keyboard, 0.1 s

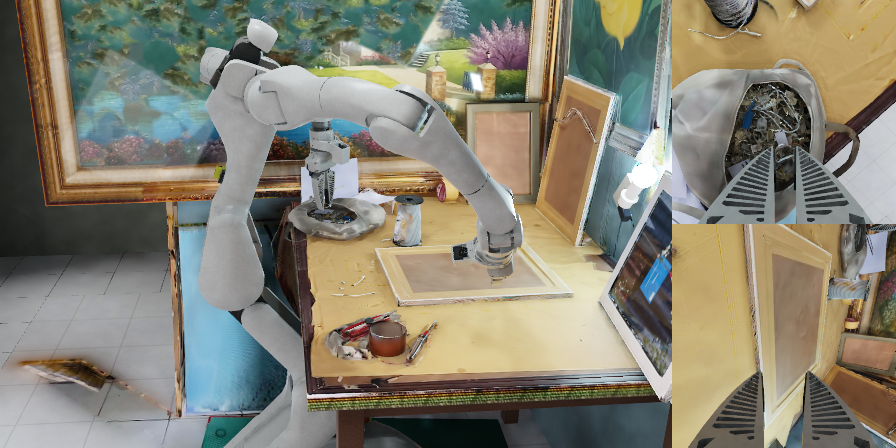R 378 711 1632, 18 58 79, -6 -80 60, 55. L -36 728 2177, 3 100 5, -64 5 -76, 25. Base. Camera 823, 0 34 94, 100 0 0

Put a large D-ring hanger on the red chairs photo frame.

L> r2 s2 k1 x4
